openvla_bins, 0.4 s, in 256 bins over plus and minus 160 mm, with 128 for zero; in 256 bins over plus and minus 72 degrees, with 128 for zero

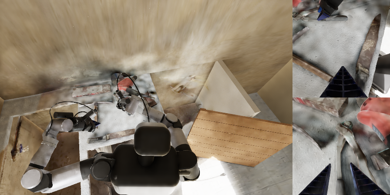R -206 43 1273, -46 -6 88, 77 -52 37, 44. L -325 180 1076, 52 8 85, 62 65 -44, 0. Camera 1124, 3 -55 -83

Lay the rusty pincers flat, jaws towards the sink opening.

127 129 128 128 128 128 109 128 128 127 129 128 130 0
